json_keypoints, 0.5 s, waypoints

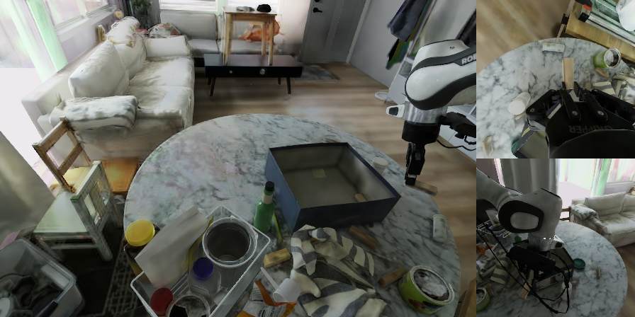R 400 -271 154, -31 9 -95, -28 94 19, 25. Camera 373 423 585, 56 -54 -63, -65 -75 5
{"arm": {"points": [437.1, -282.3, 267.8, 406.1, -292.3, 150.1, 393.5, -249.7, 158.5]}}

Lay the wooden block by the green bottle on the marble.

{"arm": {"points": [423.3, -342.7, 185.6, 390.8, -352.6, 70.1, 381.5, -335.0, 72.9]}}
